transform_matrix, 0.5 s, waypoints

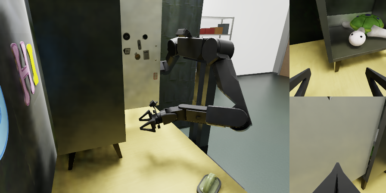R 308 -264 342, 48 88 0, 88 -48 -1, 0. L 410 163 201, 92 -26 -28, -27 -96 -1, 95. Camera 676 933 651, -32 -88 -34, -94 35 0
right matrix: 0.005 0.879 0.477 0.308 -0.007 -0.477 0.879 -0.264 1.000 -0.007 0.003 0.342; gripper: 0.000
left matrix: 0.272 -0.270 0.924 0.410 -0.083 -0.963 -0.257 0.163 0.959 -0.007 -0.284 0.201; gripper: 0.095

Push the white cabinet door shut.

right matrix: 0.006 0.879 0.478 0.307 -0.007 -0.478 0.879 -0.264 1.000 -0.008 0.003 0.342
left matrix: 0.256 -0.165 0.952 0.356 -0.043 -0.986 -0.160 0.268 0.966 0.000 -0.260 0.248; gripper: 0.100
